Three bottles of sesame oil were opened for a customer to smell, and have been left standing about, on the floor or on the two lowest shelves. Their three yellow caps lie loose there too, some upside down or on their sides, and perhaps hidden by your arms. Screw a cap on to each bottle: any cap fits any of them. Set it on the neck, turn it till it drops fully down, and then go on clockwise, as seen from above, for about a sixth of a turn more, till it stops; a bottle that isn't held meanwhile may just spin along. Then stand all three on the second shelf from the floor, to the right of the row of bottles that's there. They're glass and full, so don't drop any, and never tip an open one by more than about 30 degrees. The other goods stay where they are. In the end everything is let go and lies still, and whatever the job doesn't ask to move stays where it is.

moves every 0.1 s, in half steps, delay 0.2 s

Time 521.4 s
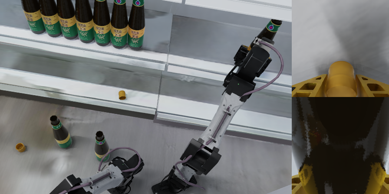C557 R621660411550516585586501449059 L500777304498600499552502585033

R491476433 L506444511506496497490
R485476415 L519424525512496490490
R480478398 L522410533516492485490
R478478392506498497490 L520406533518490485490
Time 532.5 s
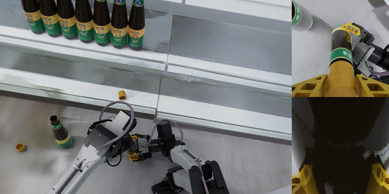C557 R503758349408538497487474596059 L499719331518593531589471535032

R498496500 L502522502522632547490
L500520500524630547490
L500518500524630547490
L500518500524630547490
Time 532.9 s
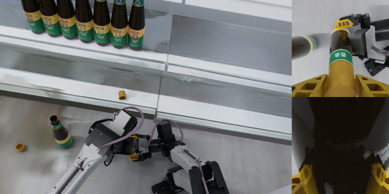C557 R503757349407538497487475596059 L497720333519593531596489473032

L500518500524632547490
L500518498524632547490
L500518498524632547490
L498518498524632547490
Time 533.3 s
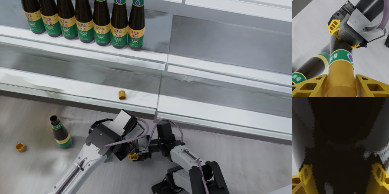C557 R503757349407538497487475596059 L496719336520593531563512423033

L498518498527632548490
L498516500527632548490
L498516500527636548490
L500516498529646552490
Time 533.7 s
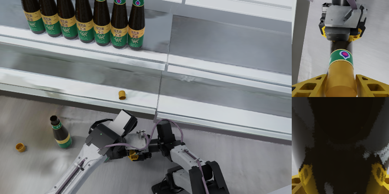C557 R503757350408538498487474596059 L496719339520593531510529405033

R499500494 L500500500500500500490
R499502492 L500500500500500500490
R499502492 L500500500498492498490
R499502496
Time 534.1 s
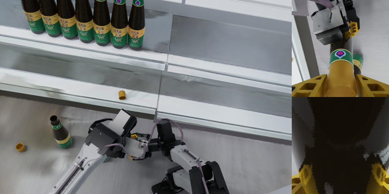C557 R503757350408538498487474596059 L497718340521593530486534407033

R499502496 L499502504
R499502496 L499502504
R499502496 L499502504
R502502498 L501506506500492498490
L501512506497482496490
L501512506500490498490
L501512506500498500490
L501512506505522507490
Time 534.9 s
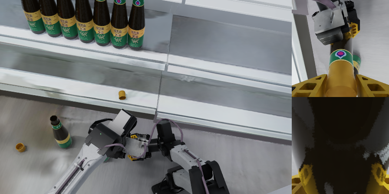C557 R503757349407538497487474596059 L497718339521593530488533406033

L501512506511546516490
L503512506519580527490
L503512506524606536490
R499504494 L500500500500500500490
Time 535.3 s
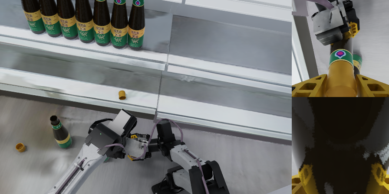C557 R503757350407537498487474596059 L498718340522593530480535408033

R499504494 L500500500500500500490
R499504494 L500500500497492496490
hold
hold
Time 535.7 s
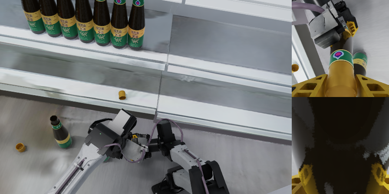C557 R503757349407537497486474596059 L498717340522593529468536412032

L503500504502498500529
L503500504502498500529
R502504500 L501500504502498500523
R506512513503510491490
R509516517502512489490
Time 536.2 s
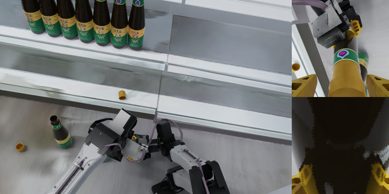C557 R502755347406534493483475595059 L498717341522593531468536412059

R509518517502512489490
R509518515500510490490 L492472489
R506514511501508492490 L486446480
R503508508499504496490 L463438488503492491500
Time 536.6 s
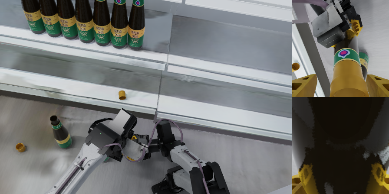C557 R502756348407535495484474595059 L498717340521593530468536412059

R503506504 L443448502503484483500
L429462500501480482500
R498480513498510498490 L428466496502478475500
R494456525498518498490 L430474494503478471500
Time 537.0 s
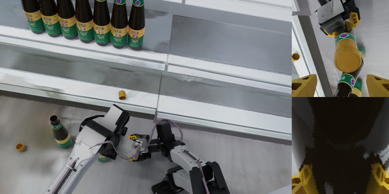C557 R503757348407537496485474595059 L488710341521592532479537409059

R493450530498518500490 L446488491502484475500
R490428538499524504490 L459504495500488476500
R489408542499528506490 L463514498498488476500
R487390545501532508490 L457518499498484476500
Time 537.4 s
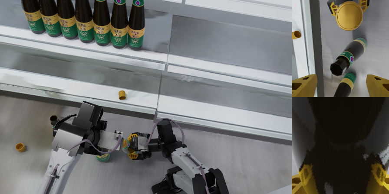C557 R504754350408539503493476597059 L477707342525589539497541409059

R491382544502534510490 L459518497500484476500
R497382539500536512490 L461518497502484475500
R500382538500538512490 L461520497502482475500
R499402533502530510490 L479514494501490482500
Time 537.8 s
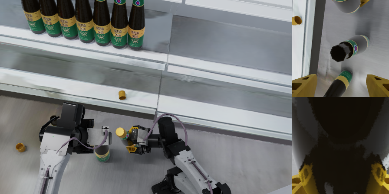C557 R503742355408537515506476597059 L467710344528586543514540410059

R501398532504532511490 L478516492501488480500
R507392531504534513490 L472518493502484477500
R510374533507538515490 L460524493502480475500
R509388531511532514490 L478516492503488479500
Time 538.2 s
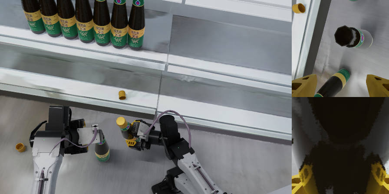C557 R504731357410534527521481596059 L458714345530583548528540413059

R513386530513534514490 L480518489503488479500
R519386529511538514490 L474520488505484479500
R522370531513542516490 L461526488506478477500
R521382529515536516490 L478518488505486479500
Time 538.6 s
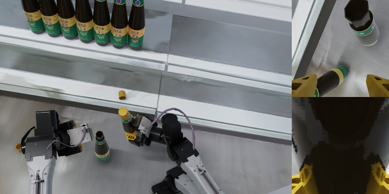C557 R505721359413531538533482593059 L451719345530579553541539418059

R525380528515538518490 L480520487505486479500
R531380529513540516490 L474520490506484479500
R535366528513544518490 L463528488508480476500
R533378527515538518490 L480520487505488479500
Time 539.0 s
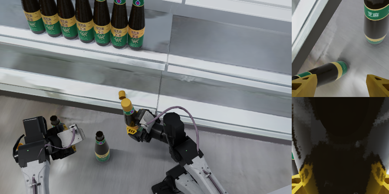C557 R506711361416528547544482588059 L444722344529576558552538423059

R535378528518540519490 L482520489506488479500
R542380531515544518490 L475520494508484478500
R546366531516546520490 L464528492508480476500
R544380529516542520490 L480520491507486481500
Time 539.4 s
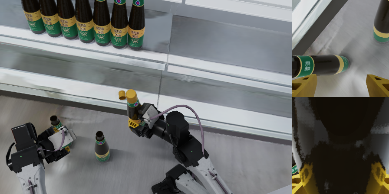C557 R509698362422522559556482581059 L436728344527572564565536433059

R548380530516542520490 L479520494506486479500
R550382530516544520490 L471524495508484478500
R552368534516548522490 L459532495508478476500
R549386526516542520490 L477530494504486477500
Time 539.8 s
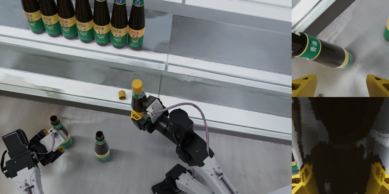C557 R512687365429517568566482573059 L429731343524568569573534441059

R556384529516544520490 L474532492504486475500
R558382533516546520490 L464534494508484476500
R559372535516550524490 L454540494510478474500
R561368538519552525490 L452548492509478470500
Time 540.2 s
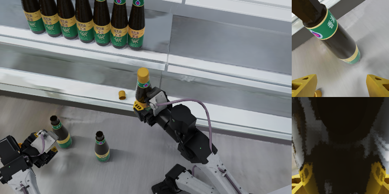C557 R516675369439512578576483562059 L419736343519563576583531454059

R564370544519554525490 L450548490509476468500
R566378543518554523490 L454546490507478468500
R560392557516552524490 L455546487509478468500
R558408567514550522490 L453548488511478470500
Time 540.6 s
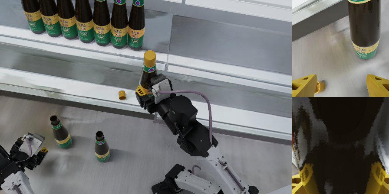C557 R519661376453505588587484547059 L407743342512557581592525469059

R553418574514546520490 L455550485509478468500
R553434572514542520490 L457554483508480466500
R551444570513538518490 L454554481511480468500
R546454567513534518490 L456556481511478468500
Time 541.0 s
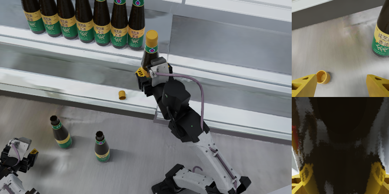C557 R520657389467502595594487533059 L395751341505552585597517484059

R544458568511532516490 L460560478510480466500
R541460564511530516490 L462562478510480466500
R538456544511526514490 L477550482509486470500
R538452546509524517490 L493538485508490474500
